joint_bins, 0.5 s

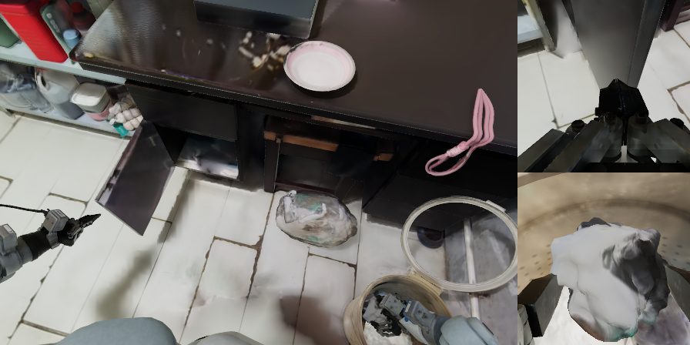R joints -55 15 -15 116 18 -31 -37, 295 -234 221, 13 35 -93, 96 -26 3, 80. L joints 5 34 89 -87 -83 -32 43, 196 634 385, 80 -19 -57, -23 -97 0, 0. Camera 111 81 1195, 44 18 -88, 39 -92 0

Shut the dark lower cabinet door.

128 128 128 128 128 128 128 100 125 134 120 59 155 146 57 0
